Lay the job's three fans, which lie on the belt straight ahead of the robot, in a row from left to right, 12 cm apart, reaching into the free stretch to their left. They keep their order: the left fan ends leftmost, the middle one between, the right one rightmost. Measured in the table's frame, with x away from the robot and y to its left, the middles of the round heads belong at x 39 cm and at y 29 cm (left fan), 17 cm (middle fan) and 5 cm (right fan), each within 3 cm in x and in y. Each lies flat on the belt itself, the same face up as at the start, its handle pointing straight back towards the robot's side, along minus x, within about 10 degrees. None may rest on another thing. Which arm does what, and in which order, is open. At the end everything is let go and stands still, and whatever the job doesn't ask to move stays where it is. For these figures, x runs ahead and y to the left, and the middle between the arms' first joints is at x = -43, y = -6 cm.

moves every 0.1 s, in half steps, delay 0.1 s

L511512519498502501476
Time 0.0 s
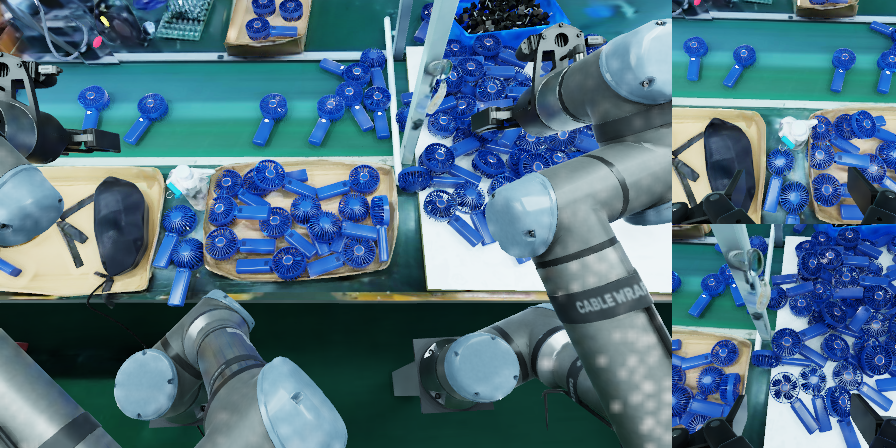C565 R568633359496588547600501506088 L389632349499587549600500503088

L520522537496502500476
L536542569494504501476
L550558596489506501490
L566576624485510501483
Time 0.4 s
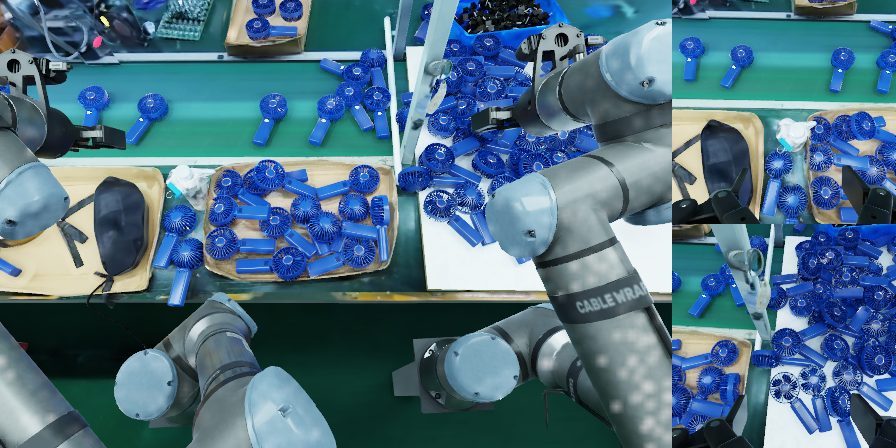C565 R568633359496588547600501506088 L392635355499588547600500502065

L579588644481512503500
L588596660479516503500
L592600668475518505500
L597604673473518506500
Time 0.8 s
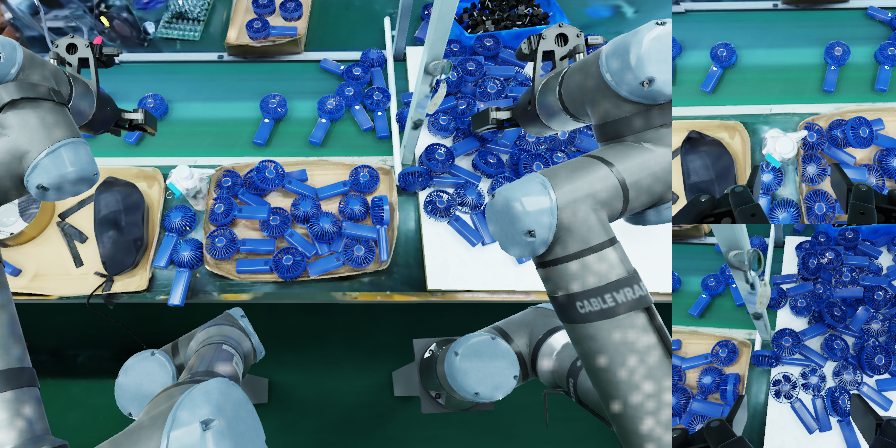C565 R568633359496588547600501506088 L401646372501592540600501497064

L598606674472520506500
L597608673471520505500
L597610673469522506500
L594616667469522506500
